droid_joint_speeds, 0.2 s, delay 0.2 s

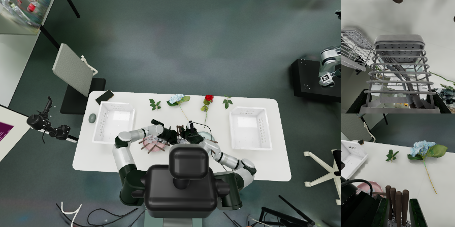R joints -29 -46 44 -128 1 50 -29, 368 -57 252, 71 45 -54, 40 -89 -23, 26. L joints -73 43 -87 -77 133 32 -20, 312 -12 138, -14 -72 -68, 96 6 -26, 78. Camera 49 44 1434, 35 0 -94, 1 -100 0

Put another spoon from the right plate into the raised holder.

[0.12, 0.17, -0.68, 0.16, -0.42, 0.71, 0.54, 0.69, 0.00, 0.00, 0.00, 0.00, 0.00, 0.00, 0.00, 0.58]
